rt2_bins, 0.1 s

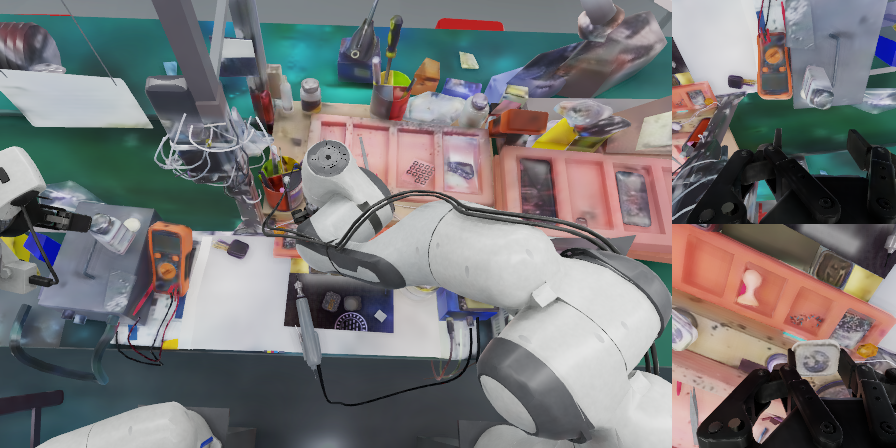R 494 71 123, 12 5 -99, -40 92 -1, 44. L 355 487 384, 31 -5 -95, 16 99 1, 67. Camera 74 35 1075, 39 0 -92, 4 -100 2

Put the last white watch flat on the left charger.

0 136 126 125 128 128 125 244 128 128 128 128 128 128 58
